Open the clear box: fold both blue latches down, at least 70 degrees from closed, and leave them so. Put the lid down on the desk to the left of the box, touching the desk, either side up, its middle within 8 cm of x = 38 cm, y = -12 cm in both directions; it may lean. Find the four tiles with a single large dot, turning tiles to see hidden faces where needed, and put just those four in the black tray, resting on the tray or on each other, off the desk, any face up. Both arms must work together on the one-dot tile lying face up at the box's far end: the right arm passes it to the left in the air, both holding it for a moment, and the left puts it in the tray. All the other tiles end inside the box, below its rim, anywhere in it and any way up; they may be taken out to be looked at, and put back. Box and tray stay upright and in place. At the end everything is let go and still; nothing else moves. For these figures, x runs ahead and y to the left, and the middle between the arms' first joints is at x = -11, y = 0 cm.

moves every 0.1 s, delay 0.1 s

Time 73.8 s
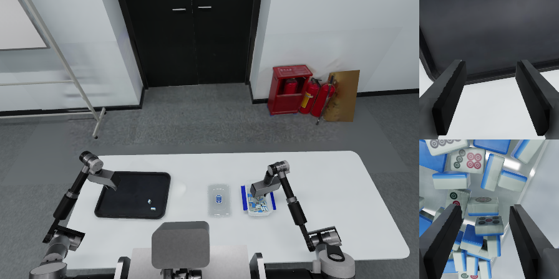C552 R569808386500600500594500533031e608764313 L366770381500600502597500478032e333742313

R500507499
R500507500
R500506500
R500506500
R500504499
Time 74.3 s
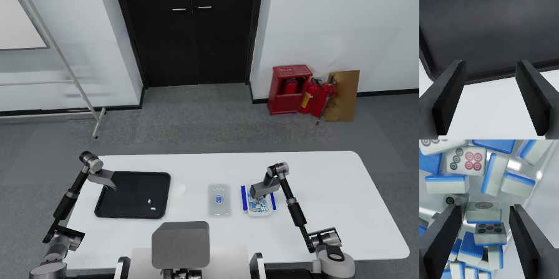C552 R569811386500600500594500533031e608765312 L366770381500600502597500478032e333742313

hold
hold
hold
hold
R500500500500500500484
R500500500500500500484
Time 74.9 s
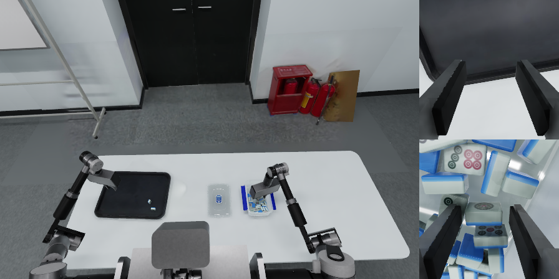C552 R569812386500600500594500533022e608765311 L366770381500600502597500478032e333742313

R500500500500500500494
R500500500500500500494
R500500500500500500494
R500500500500500500504
hold
R500489500
R500478500
R500466502
